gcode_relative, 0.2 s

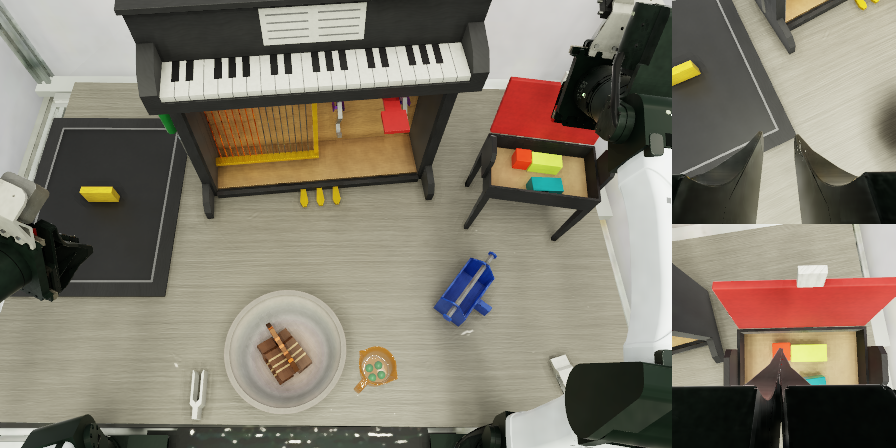R 454 -375 310, 81 -13 -57, -16 -99 -1, 0. L 258 289 247, 79 -36 -50, -41 -91 0, 26. Camera 12 -44 826, 43 -2 -90, 0 -100 2

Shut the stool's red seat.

T1 G91 G1 X25.4 Y3.0 Z8.5 A-0.4 B-0.9 C-0.6 S0.0
T2 G91 G1 X0.0 Y0.0 Z0.0 A0.0 B0.0 C0.0 S25.9
